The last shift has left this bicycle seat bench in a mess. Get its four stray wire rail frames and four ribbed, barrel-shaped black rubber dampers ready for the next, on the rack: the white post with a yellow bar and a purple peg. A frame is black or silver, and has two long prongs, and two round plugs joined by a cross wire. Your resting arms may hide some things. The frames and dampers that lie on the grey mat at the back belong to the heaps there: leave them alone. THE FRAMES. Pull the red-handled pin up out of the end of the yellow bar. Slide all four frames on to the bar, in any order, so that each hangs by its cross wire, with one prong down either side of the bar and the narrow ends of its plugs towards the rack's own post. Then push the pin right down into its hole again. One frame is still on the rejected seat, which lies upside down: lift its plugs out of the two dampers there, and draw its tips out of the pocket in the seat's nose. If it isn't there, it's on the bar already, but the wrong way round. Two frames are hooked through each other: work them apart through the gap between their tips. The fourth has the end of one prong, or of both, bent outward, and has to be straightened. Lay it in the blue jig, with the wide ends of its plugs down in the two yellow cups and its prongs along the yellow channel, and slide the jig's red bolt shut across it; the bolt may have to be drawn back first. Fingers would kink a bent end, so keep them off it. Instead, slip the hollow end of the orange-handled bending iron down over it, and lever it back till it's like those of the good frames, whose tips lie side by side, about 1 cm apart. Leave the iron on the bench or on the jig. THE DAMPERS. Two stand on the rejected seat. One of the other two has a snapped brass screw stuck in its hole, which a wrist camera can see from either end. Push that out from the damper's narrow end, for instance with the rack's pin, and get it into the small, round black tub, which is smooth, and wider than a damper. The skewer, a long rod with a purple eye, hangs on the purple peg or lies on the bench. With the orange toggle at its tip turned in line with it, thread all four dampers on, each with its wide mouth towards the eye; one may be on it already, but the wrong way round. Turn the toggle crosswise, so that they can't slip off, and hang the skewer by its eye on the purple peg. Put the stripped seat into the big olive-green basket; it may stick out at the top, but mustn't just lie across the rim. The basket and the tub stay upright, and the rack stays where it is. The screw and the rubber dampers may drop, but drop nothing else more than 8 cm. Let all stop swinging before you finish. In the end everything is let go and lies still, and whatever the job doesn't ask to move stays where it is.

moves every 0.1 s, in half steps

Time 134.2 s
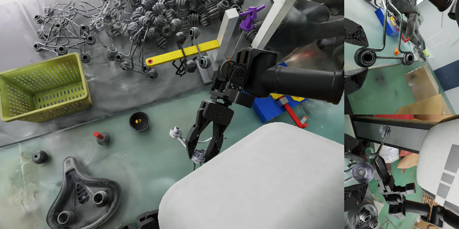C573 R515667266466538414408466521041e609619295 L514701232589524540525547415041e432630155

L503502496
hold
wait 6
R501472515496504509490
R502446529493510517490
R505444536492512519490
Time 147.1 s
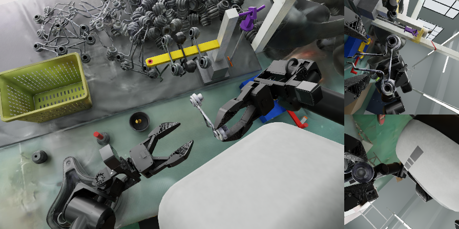C573 R527642279426499432452430553041e626627275 L511659286583491555549463421067e428639172

L518502500507504504500
L516504499506504501500
L515504499
L513504498502502502500
L513504498504504503500
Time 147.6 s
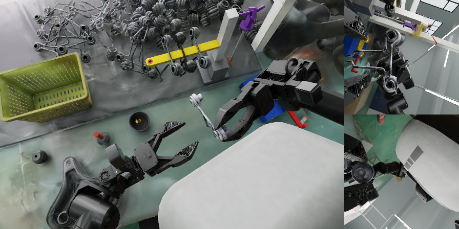C573 R527642279426499432452430553041e626627275 L514658286585490552547467418067e429641174

L513502498504504503500
L511504498
L507504497
L504504499
L502504500
L502504500
L502504498
L502504498
L502504498
L502504498
L502504498
L502504498
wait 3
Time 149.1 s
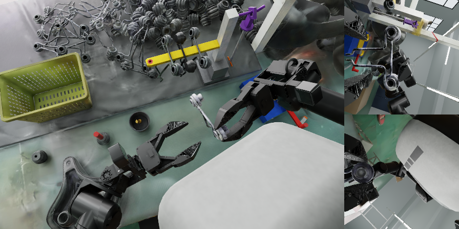C573 R527642279426499432452430553041e626627275 L516659286585490551546469417067e430642175

hold
L520498512
L535496519502500498500
L537490519
L529494518
L524494515
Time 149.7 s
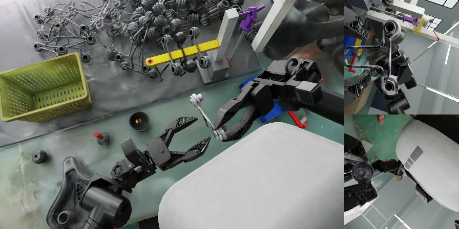C573 R527642279426499432452430553041e626627275 L523658290585489551546469417067e434646178

L518494512
L514494511
L513496509
L511496508
L509496508
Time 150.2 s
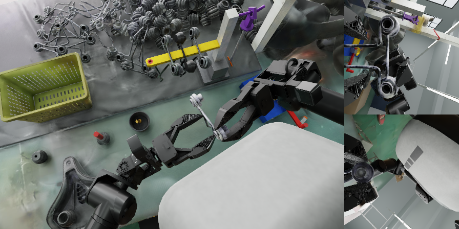C573 R527642279426499432452430553041e626627275 L527658291585489551546469417067e437648181

L509496508
L511498508e514508503
L507498505
L499496504500498500460
L496498501500498500460
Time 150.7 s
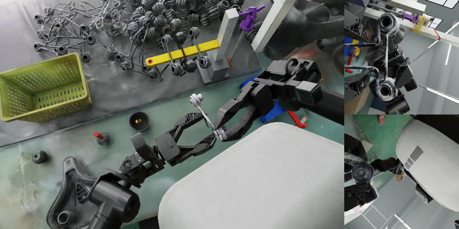C573 R527642279427499432452430553041e626627275 L528658293585489552546469417055e438649181

L496496501502500500460
L498496500502500500460
L498496500502500500460
L498496500502500500460
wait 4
R502502502498500500518
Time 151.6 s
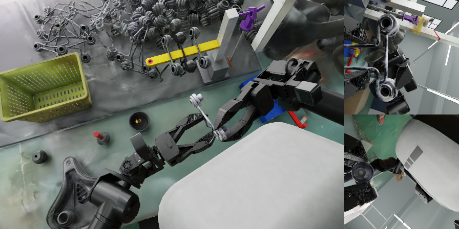C573 R526642279427498432452430553042e626627275 L528658293585489552547469417049e438649181

R502502500500500500518
R500504500500500500515
R500502498500500500506
hold
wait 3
R523504519503502496500
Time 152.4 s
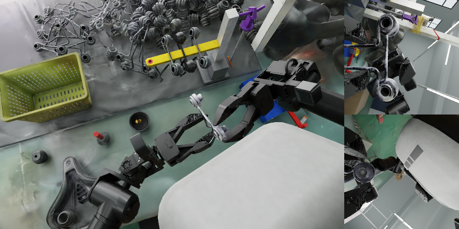C573 R527642280426498433453430554057e626626275 L528657293585489552547470417049e438649181

R543504541504504493500
R550504555504506491500
R532504543507508487500 L478496518501506506490
R516504532510512482500 L454492536503512515490
R513500527512514482500 L437486551508512520490
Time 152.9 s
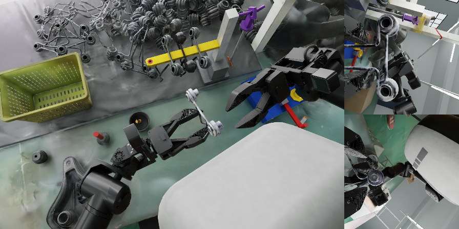C573 R535643290421511439449433554057e632618275 L523657297588494546543473414049e434648187

R513500525512514482500 L437492549508512520490
R510502520512514480500 L438498547506512520490
R509502518512514480500 L437498549505510517490
R509500518510512482500 L437502551505508517490
R509502518510512482500 L439508549505508517490
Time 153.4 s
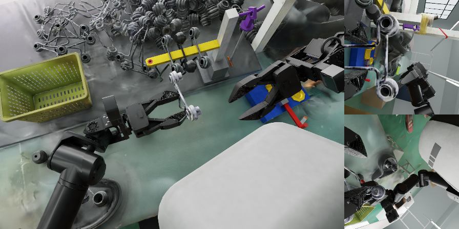C573 R537644296418530452445437555057e640606273 L508657308593506537537483409049e425644201

R508502520512514482500 L437510549504508519490e488490553
R510502520514514482500 L439514549502508519490e492490551
R511502518514512482500 L439510551503506517490
R511500518514512482500 L439514549503504517490
R510500522516512483500 L442520546501504516490
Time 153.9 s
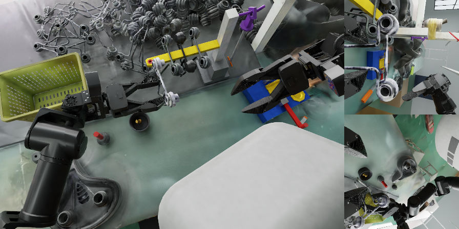C573 R540645302419549467442440555057e645592269 L493661319593520531533490406049e422641213

R510500522515512485500 L444522544501506516490
R508500522517512485500 L446520546503506517490
R510500522519510485500 L446524546500504518490
R510498522519510487500 L444528544499502518490
R510500524519510487500 L447528543500502518490
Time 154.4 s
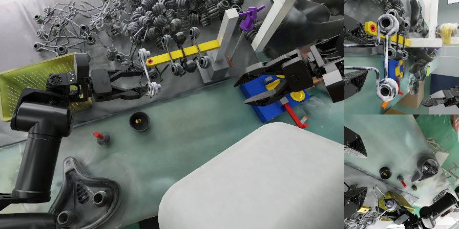C573 R542645309423563485440439552057e648579265 L479667330590535527530496405049e421636226

R510500524521508488500 L447532541499502518490
R510498524523508488500 L449534541498500520490
R510498524522508490500e499450484 L449536541498500520490
R511500529527510489500 L483534546499500518490
R514506533531510486500 L512536553497500518490
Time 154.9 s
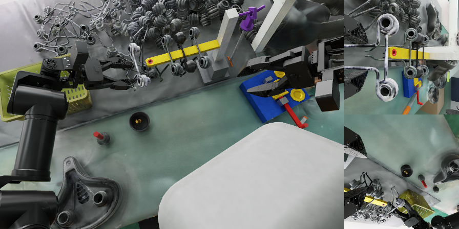C573 R545646318430571508438434543057e648567261 L469677341582550526531500405049e423631237

R512502531535506488500 L520518532498502510490
R514500533534506490500 L506502511
R516502534534506490500 L494502501
R514502533536504491500 L496502501
R512504531536500493500 L496502501
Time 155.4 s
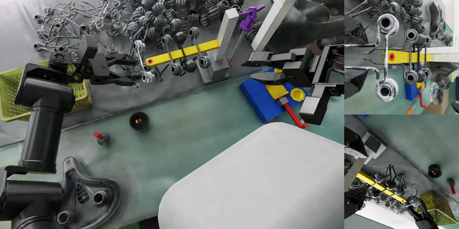C573 R549646328437569536434428522057e647560256 L472678343581552526530500405049e426630241

R512504531536498493500 L496502501
R516506534534498492500
R514508531534496494500
R514508531534494494500
R513510529534492494500
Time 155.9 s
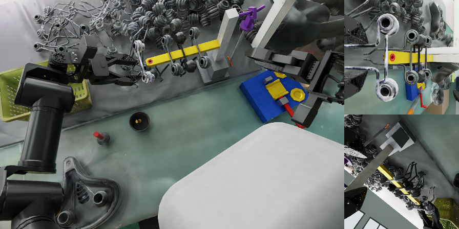C573 R552645339439556556429430493057e647560256 L471678343581552526530500405049e426630241

R512508531533490496500
R516510532531490496500
R518510534532488494500
R516512534532486494500
R517510536531486496500
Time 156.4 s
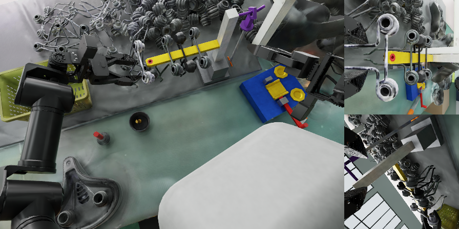C573 R555645348433539563430440463057e648567260 L471678344581552526530500405049e426630242

R518512534529484496500
R518510534530482494500
R518508534530482494500
R516508534528480493500
R516508534528478493500
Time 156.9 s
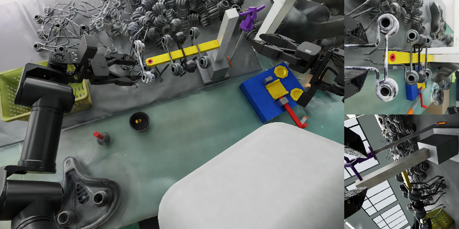C573 R558647355423525558437458435057e648577263 L471678344581552526530500405049e426630242

R515504536528478493500
R515504536528476491500
R513502535526474491500
R515498538526476493500
R509496526515488497500
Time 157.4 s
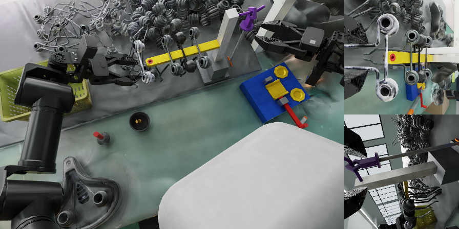C573 R561648362412519544452479415057e647589267 L471678344581552526530500405049e426630242

R510498524513490496500
R504498519517482495500
R510498524517486495500
R505496517511494498500
R503496515508494500500
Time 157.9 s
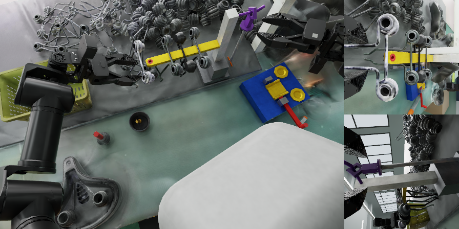C573 R562648366408518536462490408057e644597269 L471678344581552526530500405049e426630242

R502498513509490498500
R505496517509492498500
R505496515511492498500
R504498513511492498500
R502498513509494498500
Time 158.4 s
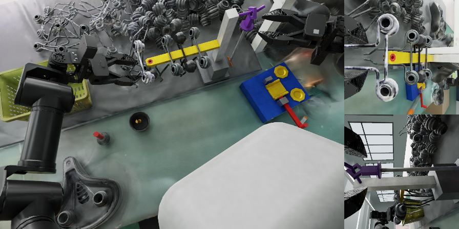C573 R563648368406518529470498405057e642602272 L471678344581552526530500405049e426630242

R502496511
R501496506
hold
hold
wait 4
R472504509500500500485 L512500502
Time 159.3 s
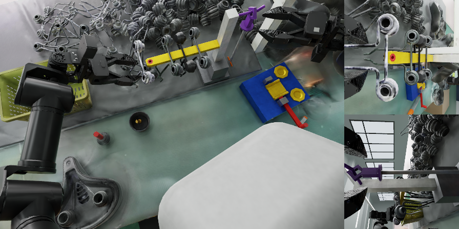C573 R563648370406518529470500404056e640603273 L471678344581553526530500405049e426630242

R442508515498498500485 L523500507
R453502509500498502489 L522498504
R468498508 L527498505
R470508508 L533498510
R477506504 L553498512
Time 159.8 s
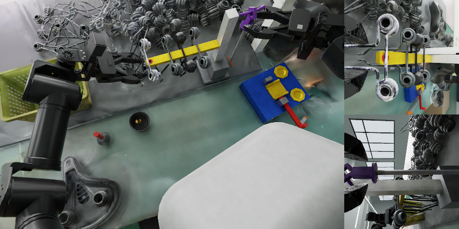C573 R553649372406517528471500404043e637607276 L477679346581553526531500405049e428631243

R494504501 L560500516
L545504511
L524508505
R498504498 L504508501
R498504498 L502504498
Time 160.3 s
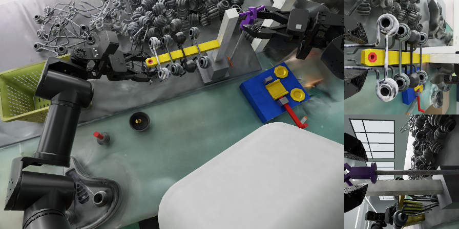C573 R552649373406517529471500404043e637608276 L484680348581553526530500405049e431632245

L504502499500500498517
L502502498500500498517
L502502498500500498515
L502502498498500498508
hold
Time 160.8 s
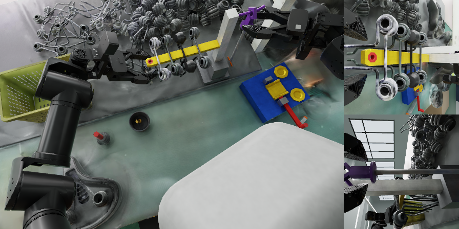C573 R552649372406518528471500404043e637608276 L484680348581552526530501405065e431632245

hold
hold
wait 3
L475486491
L453470481
L435464479
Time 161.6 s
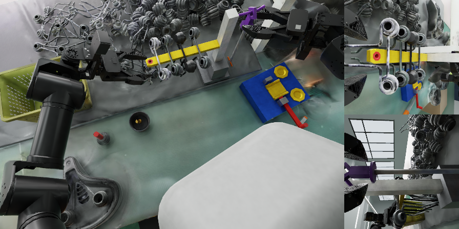C573 R552649372406518528471500404043e637608276 L479676345582551525530499405065e428631242

L456476485
L470488468502498502500
L477492442500498502500
L468494433499498504500
L478496455e481512451
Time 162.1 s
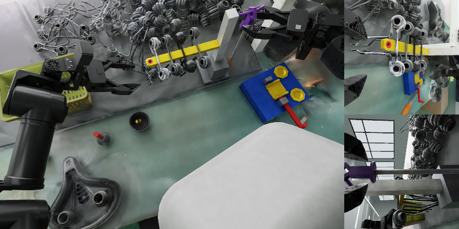C573 R552649372406518528471500404043e637608276 L471672334581553526531500405065e419631231

L481500453500498502500e483512450
L481500441500498502500
L471504431
L481502451
L477508453499498504500
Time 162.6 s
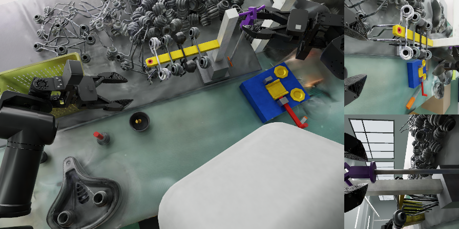C573 R552649372406518528471500404043e637608276 L466672321580554527532500405065e413631217

L470510443
L462514435499498506500
L474510456
L472512458
L463516450499500504500
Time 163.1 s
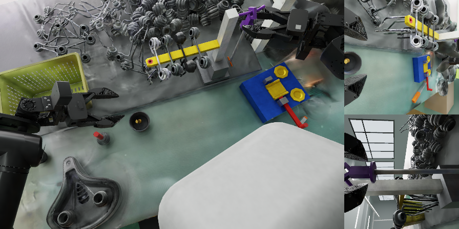C573 R552649372406518528471500404043e637608276 L458675308578556528533501406065e408628205

L452524444497500506500
L469514461e494492466
L465520462499500504500e498496469
L457524459
L446530451497500506500
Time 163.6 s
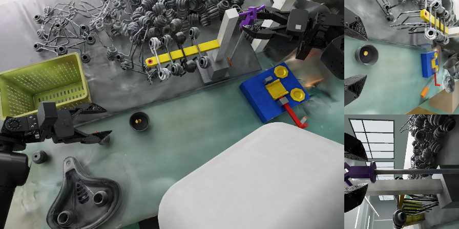C573 R552649372406518528471500404043e637608276 L448680297576559527532501405065e406624196

L462522464
L460526474497500504500
L450534474497502504500
L442540472497500506500
L459528482
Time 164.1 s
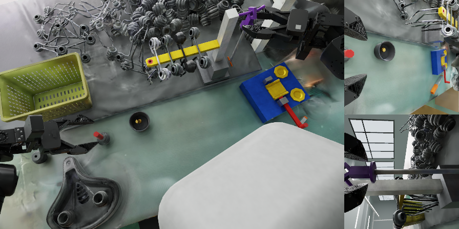C573 R552649372406518528471500404043e637608276 L437687290575561525531501405065e405623193

L465526489497500504500
L466526495
L472524499
L478520498500502502500
L482516499
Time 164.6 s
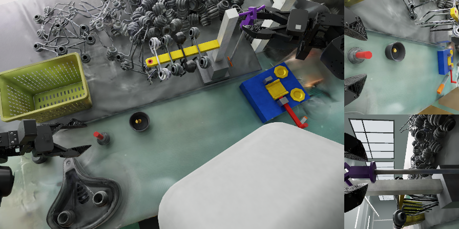C573 R552649372406518528471500404043e637608276 L429692289574563524531500405065e407625195

L485514501
L490512500
L492510498498500502500
L492508498
L492508498
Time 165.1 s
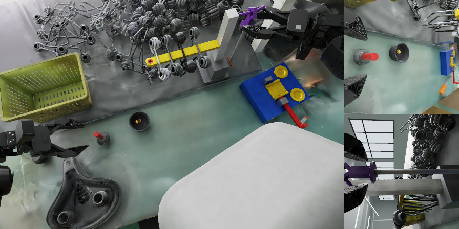C573 R552649372406518528471500404043e637608276 L426694289574563524531500405065e407626197

L492510498
L494508499
L498504500
hold
hold
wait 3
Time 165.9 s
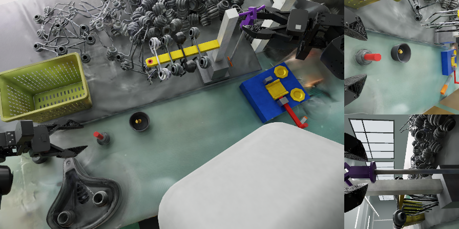C573 R552649372406518528471500404043e637608276 L425695289573564524531500405065e407627198

R500500500500500500460 L500500500500500502474
R500500500500500500460 L500500500500500502474
R500500500500500500468 L500500500500500500480
R500500500500500500478 L498502498500500500492
R500500500500500500478
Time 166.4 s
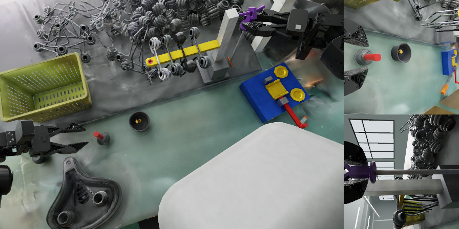C573 R552649372406518528471500404024e637608276 L425695289573564523530500405040e407627198

R500500500500500500478
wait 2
L514516503
L523526507
L527528507
L519522508
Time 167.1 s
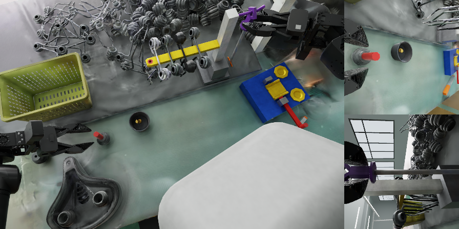C573 R552649372406518528471500404024e637608276 L429700290573564523530500405040e409629199

L515514507
L513510507
L511508506
L511506506
L509506506
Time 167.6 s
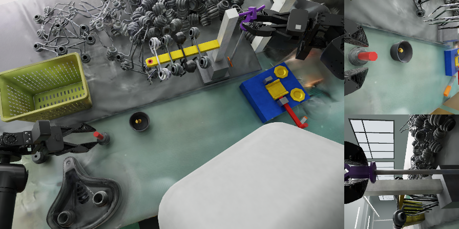C573 R552649372406518528471500404024e637608276 L432703290573564523530500405040e410630200

L509506506
L509506506
L507506505
L503502505
hold
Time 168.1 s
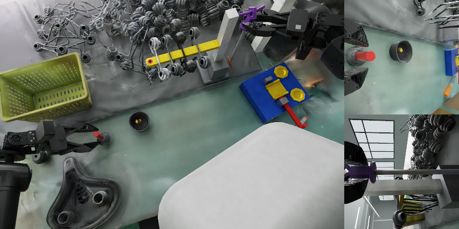C573 R552649372406518528471500404024e637608276 L434704291573564523530500405040e411631200

hold
hold
L500500502502500500460
L500500502502500500460
L500500500500500500469
L500500500500500500482
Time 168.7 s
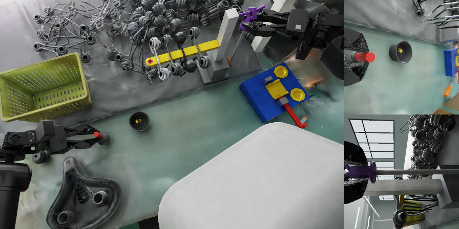C573 R552649372406518528471500404024e637608276 L433704291573564524530501405018e411631200

L500500500500500500482
L500500500500500500482
R507496504 L500482500
R513492505503502496490 L500462500
R519492508505504493490 L498448500
R517492505504502493490 L498448500
R513492505503500494490 L503440505
